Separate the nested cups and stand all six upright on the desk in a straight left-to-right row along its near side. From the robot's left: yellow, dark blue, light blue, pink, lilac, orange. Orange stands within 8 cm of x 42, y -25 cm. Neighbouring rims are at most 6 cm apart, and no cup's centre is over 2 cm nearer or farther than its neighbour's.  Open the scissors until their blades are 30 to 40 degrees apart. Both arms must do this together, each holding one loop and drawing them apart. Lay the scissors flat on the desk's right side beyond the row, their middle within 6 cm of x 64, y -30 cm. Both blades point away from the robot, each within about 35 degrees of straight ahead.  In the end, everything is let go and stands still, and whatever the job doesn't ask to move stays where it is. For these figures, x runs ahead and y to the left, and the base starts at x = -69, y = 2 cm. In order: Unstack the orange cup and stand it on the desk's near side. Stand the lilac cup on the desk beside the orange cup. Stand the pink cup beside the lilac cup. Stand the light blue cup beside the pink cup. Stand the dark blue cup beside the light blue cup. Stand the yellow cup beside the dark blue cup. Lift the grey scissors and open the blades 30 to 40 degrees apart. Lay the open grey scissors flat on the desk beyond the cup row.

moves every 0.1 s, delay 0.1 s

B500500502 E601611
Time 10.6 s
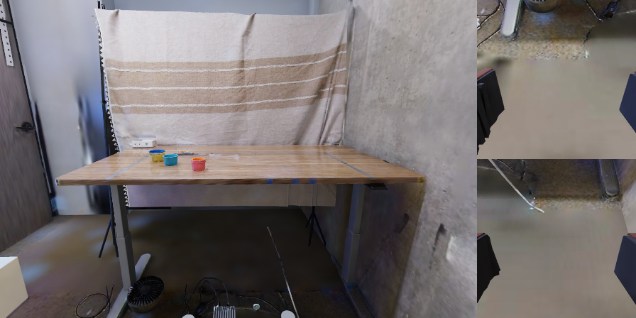C514 R615706384500567574600498502072e619660252 L385706386499568574600501500072e380659255 E502516

L502500499 E601611
L502500499 E556566
E512516
hold
R489481509500498500468 L504481509499500501466
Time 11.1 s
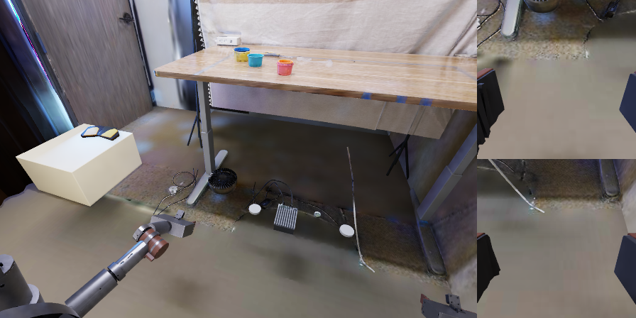C536 R659705331525567570595498468072e618658206 L443705412524568570594501466072e394657291 E520535

R478462517499497500468 L506463518497500501466
R477456520499497500488 L508453522497501500486
R479457519500496500500 L508450523498501501500
R480456518500496500500 L506452520498500501500
R479455516500497500500 L506453518498500501500
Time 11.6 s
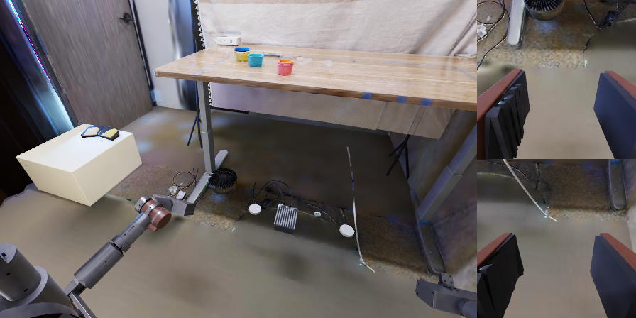C536 R649686338521569569596497474042e616658216 L445685421522572565594501467039e396654307 E520535

R480453516501497500500 L506453517498500501500
R480452516500496501500 L506451516497500501500
R481452514500496500500 L506450515498501501500
R481452514500496500500 L505451515498501501500
R482452513500496500500 L505451514497500501500
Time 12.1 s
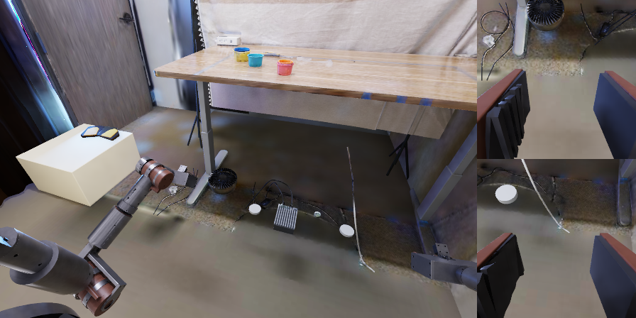C536 R638662346515570569598497481042e616655233 L448660428521577561594501467039e401646328 E520535

R484452512500497500500 L505448514498500500500
R484452512500497500500 L504449512498500500500
R483450511500496500500 L504450511498500501500
R484449510501496500500 L504448511498501501500
R484448511501497500500e509472542 L504447511498501501500
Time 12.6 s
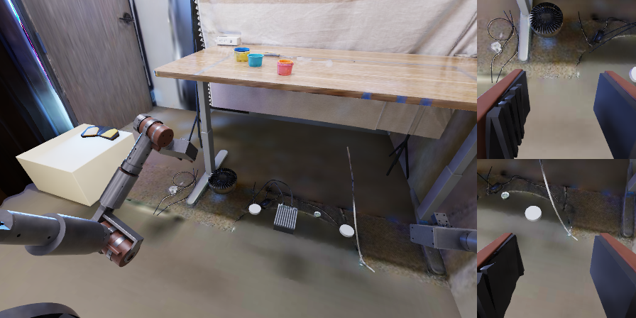C536 R628637351510572569599498488042e617646254 L450633434520581556594500467039e408631348 E520535

R484448509500497500500e510468543 L504447510498500501500
R484445509500496500500 L504449508498500500500
R485446508500496500500 L503450507497500500500
R486447508501496500500 L503449507497500501500
R486448507501496500500 L503450507498500501500
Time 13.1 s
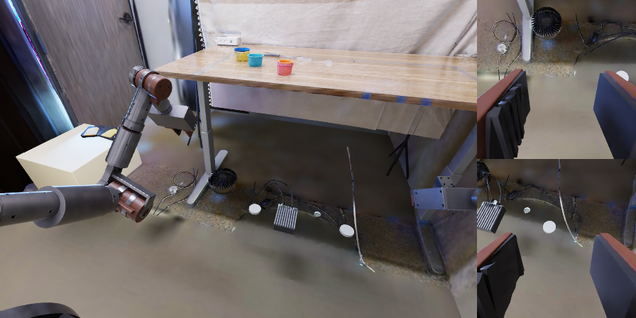C536 R619611354505573568600498494042e619629276 L451607438518585550594499467039e415609364 E520535

R486447506500496500500 L503452506498500501500
R486449505500496500500e505454529 L502450505498501501500
R487450504500497500500e506454525 L502446505497501501500
R488450504500497500500 L502446505497500501500
R488449503500496500500 L502448504498500501500
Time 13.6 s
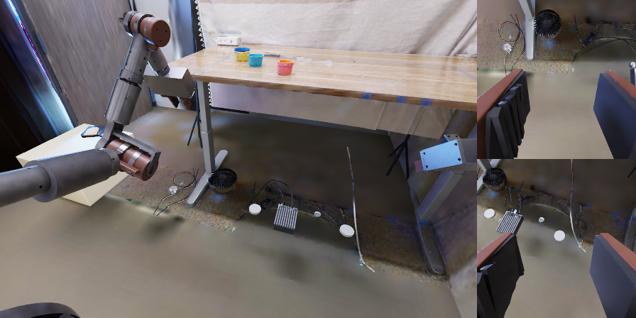C536 R612585357500574567600499502042e620606292 L452581441516588545594499467039e420583372 E520535

R487448503500496500500 L501451502501500499500
R493470502 L501470502499500500500
R493468501500498500500e505468501 L501471501500500500500e477467504
R495477500e507475499 L500477500499501500500e485470503
R499490500 L499490501496501502500
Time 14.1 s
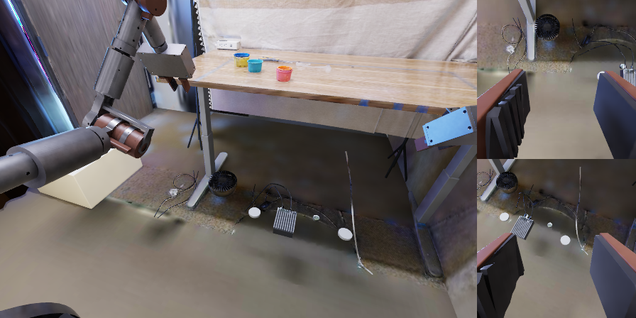C536 R604567354497574567600499506042e616588293 L451563439516589543594499466039e415563373 E520535

R495478501499499500500 L500477501500500500500
R495478501 L501478501498500501500
R493467501500498500500 L500475500500500500500
R494477500e507474499 L501478501499500501500
R498490500e512488494 L501489502496500502500
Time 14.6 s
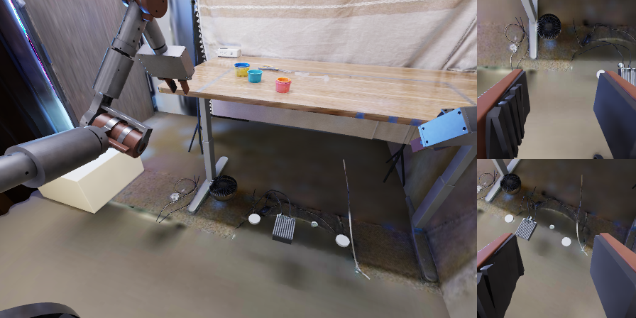C535 R603562358495575566600499509042e618583297 L452559443515590541594499466039e416557376 E520535

R496476500500498500500 L500475500500501500500
R496477500 L501476500500501500500
R498490500 L501489501496500502500
R495477500499498500500 L501475499500500500500
R495476500e507472500 L501476500500500500500
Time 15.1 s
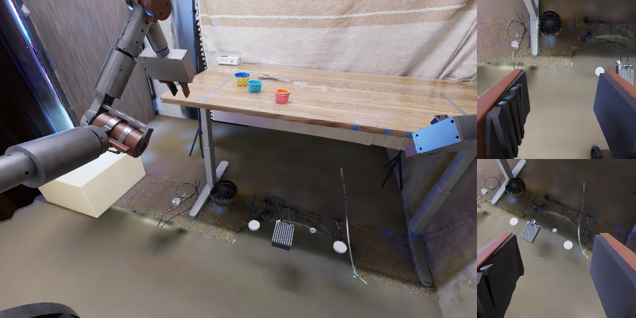C536 R600573355494575566599499511042e618593292 L451570441514591538594500466039e415564373 E520535

R498489500e512485495 L501489502496500501500
R497478500499499500500 L501477500500501500500
R496479500 L501477500498501501500
R494470500500498500500 L500473499501500500500
R495479500 L500477500500500500500
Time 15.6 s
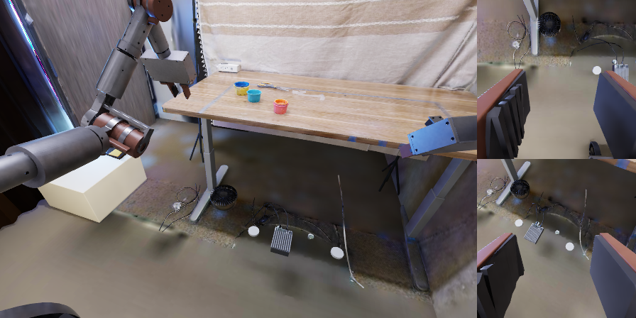C535 R598570360491576565599499515042e621589297 L450567445514592537594499467039e415561376 E520535

R498490500e511486493 L501490502495500502500
R496478499499499500500e510473498 L501477500499500500500
R497478499 L501475500497501501500
R494469500500498500500 L500472499500501500500
R495478499 L501476500499500501500
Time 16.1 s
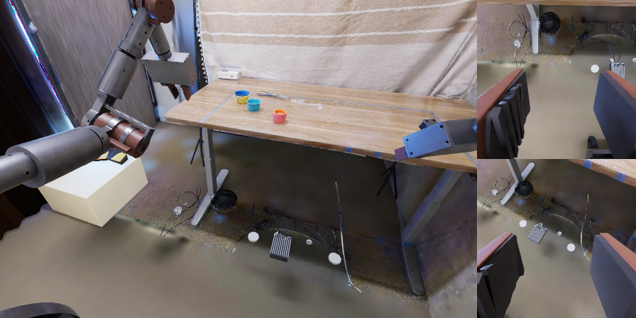C536 R596574357490576564599500517042e624591294 L451571442513593535594499467039e417563374 E520535

R499490500e510486493 L501488502495500502500
R496477500499498500500e509473498 L501478500498500500500
R497478499 L501478501497500501500
R494468500500498500500 L500475499500501501500
R496478499 L500478500499500501500
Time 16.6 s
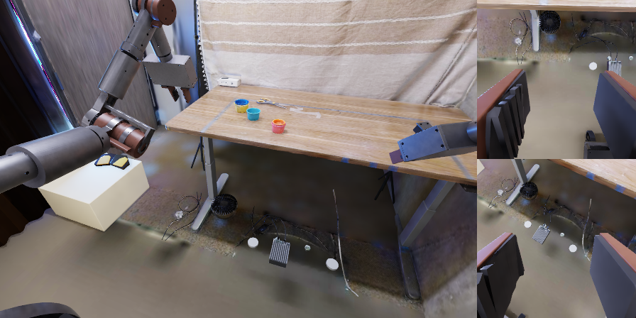C536 R595575357487577563598500520042e627591293 L452573442512594533594499467039e418562374 E520535

R499490500 L501490502495500501500
Re510494493 L501496501496501501500
Re509495497 L501497500
hold
hold
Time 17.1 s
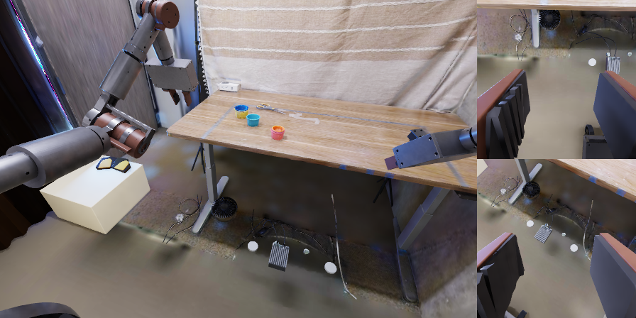C536 R595581356486577563598500521042e630596291 L453578442511595529594499467039e419564373 E520535

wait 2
B505500499
B510499498
B515499497
B518498497
B519498497
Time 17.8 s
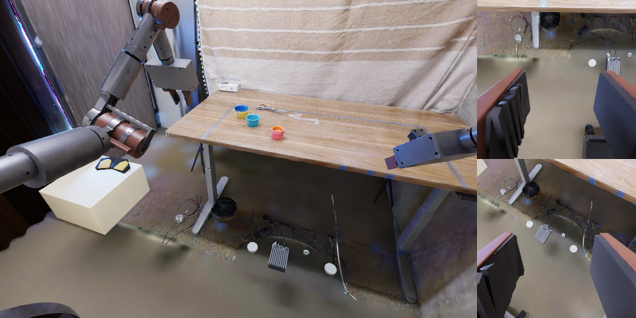C536 R592582359487577563598500521042e626596294 L451579445512595529594499466039e416565377 E520535

B519497497
B519497497
B519497496
B518497496
B518497496
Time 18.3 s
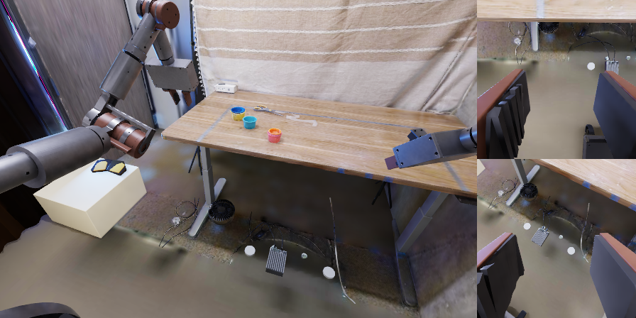C536 R595581359485577562597500523042e630595295 L452578443511595529595499468039e419564374 E520535

B518497496
B519497496
B519497497
B519496497
B519496497
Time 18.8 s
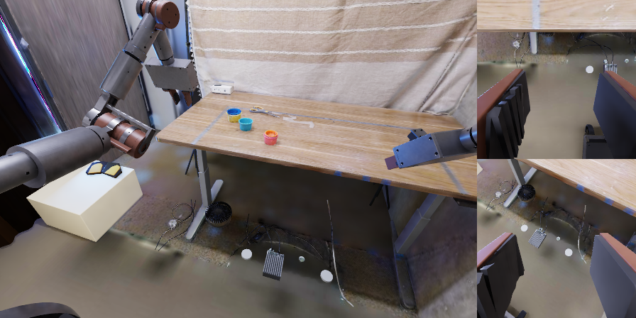C536 R595577358486577563598500522042e630592293 L453574443511595529594499467039e420560374 E520535

B519496496
B519497496
B519497496
B519497496
B519497497
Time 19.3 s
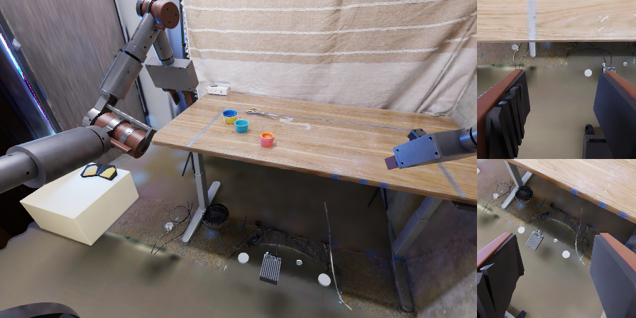C535 R592580359487577563598500521042e626594294 L451577446512595529594499466039e416563377 E520535

B519497497
B519497497
B518497497
B518497496
B518497496
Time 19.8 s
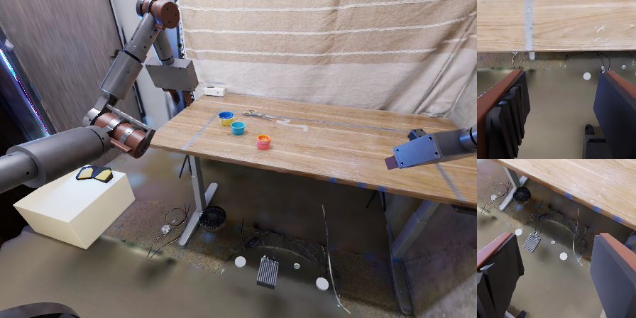C535 R593580359486577563598500521042e627594294 L451577444511595529594499467039e417563376 E520535

B519497496
B519497496
B519496496
B519496497
B519496497
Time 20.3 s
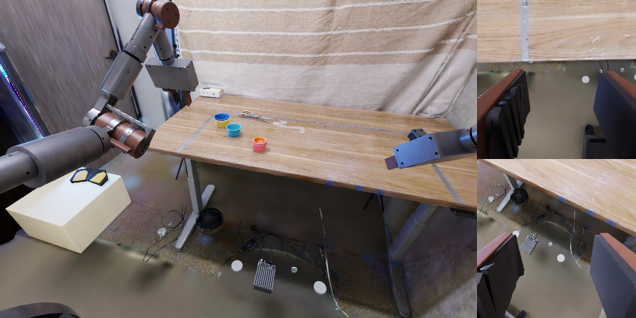C536 R596578359487577563598500521042e630592294 L454575445512595529594499466039e420561376 E520535

B519497497
B519497496
B519497496
B519497496
B519497497
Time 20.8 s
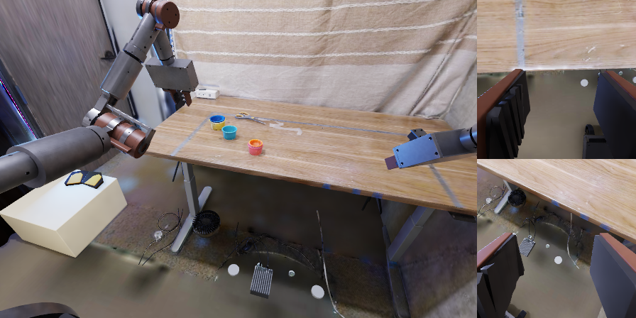C535 R595575358487577563598500521042e628590292 L453573444512595529594499466039e419559376 E520535

B519497497
B519497497
B519497496
B519497496
B518497496
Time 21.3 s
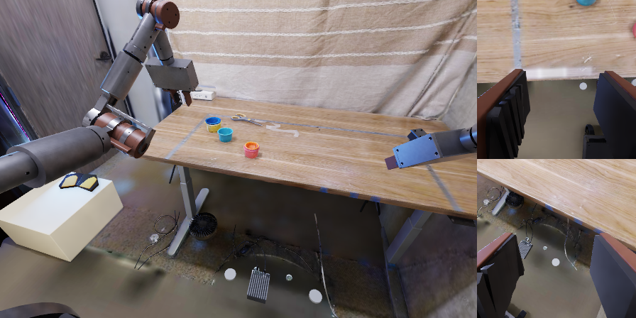C536 R596579362487577563598500521042e629594296 L455576448512595529594499466039e420563380 E520535

B518497497
B518497497
B519496496
B519496496
B519496496
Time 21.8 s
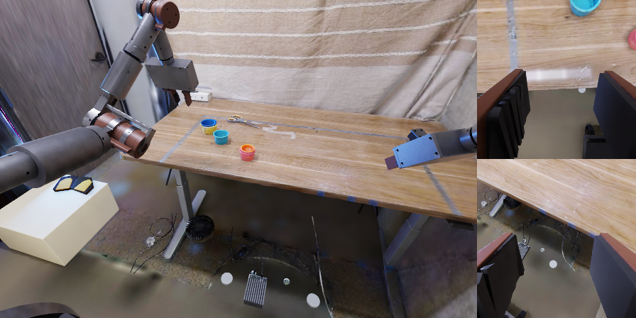C535 R594581357487577563598500521042e627595292 L452578444512595529594499466039e418564375 E520535

B519497497
B519497497
B519497497
B519497496
B519497496
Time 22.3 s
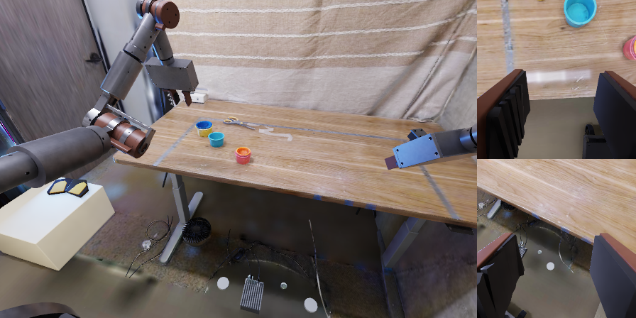C535 R595577357487577563598500521042e628592292 L454574444512595529594499466039e419560376 E520535

B519497496
B519497496
B519497497
B519497497
B519497497
